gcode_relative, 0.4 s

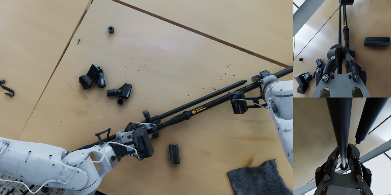R 623 -269 28, 48 10 -87, 64 64 42, 23. L 340 6 64, 77 -53 -35, -63 -65 -42, 3. Camera 250 -12 876, 21 8 -98, 38 -93 0

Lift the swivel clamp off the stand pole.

T1 G91 G1 X-0.6 Y0.4 Z4.6 A0.6 B0.5 C0.0 S0.0
T2 G91 G1 X-28.0 Y28.5 Z7.5 A0.0 B0.0 C0.0 S0.0
